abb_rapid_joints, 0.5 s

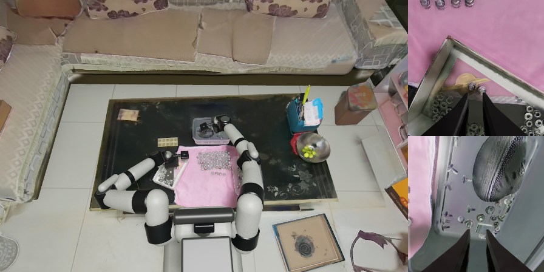R joints -55 8 -49 -44 -32 8 -67, 609 -115 82, 12 2 -99, 96 23 12, 18. L joints -35 56 -56 -113 2 36 -49, 407 132 52, 4 -33 -94, -100 -7 -2, 16. Camera -140 14 1345, 49 -3 -87, -5 -100 1
T_ROB_R: MoveAbsJ [-54.6,7.9,-49.3,-43.7,-32.4,7.8,-66.7], vmax, fine, tool0;
T_ROB_R: g_MoveTo 18.1;
T_ROB_L: MoveAbsJ [-35.0,56.0,-56.2,-113.2,1.5,35.8,-49.5], vmax, fine, tool0;
T_ROB_L: g_MoveTo 15.8;

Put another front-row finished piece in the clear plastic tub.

T_ROB_R: MoveAbsJ [-61.5,28.8,-65.7,-72.1,-18.4,7.4,-67.9], vmax, fine, tool0;
T_ROB_R: g_MoveTo 19.6;
T_ROB_L: MoveAbsJ [-37.8,51.9,-57.1,-115.1,2.3,42.2,-51.0], vmax, fine, tool0;
T_ROB_L: g_MoveTo 16.8;
